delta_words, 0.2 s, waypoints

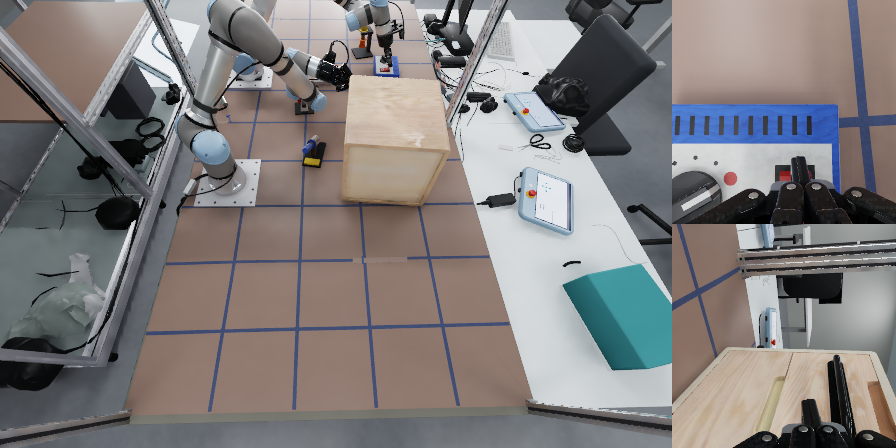R 102 775 1108, 93 17 -32, 16 -99 -5, 0. L 300 902 1455, 34 94 -1, -3 0 -100, 0. Camera 996, 1 88 48, 100 -2 0

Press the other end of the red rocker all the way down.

R right 0 open 1 L down 4 tipaway 0 open 1
